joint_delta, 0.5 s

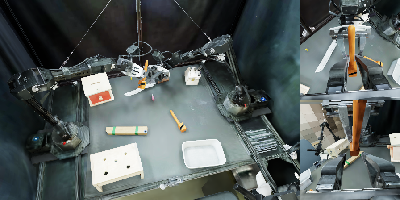R joints -44 32 10 101 87 -116, 167 17 183, -60 80 10, 75 60 -29, 38. L joints 22 -7 20 0 28 -23, 174 34 222, 27 -69 -67, -76 -58 29, 14. Camera -510 150 905, 60 -13 -79, -22 -97 -1

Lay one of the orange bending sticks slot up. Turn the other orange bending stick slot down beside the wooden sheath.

R512521506550512464501 L500500498500500500486
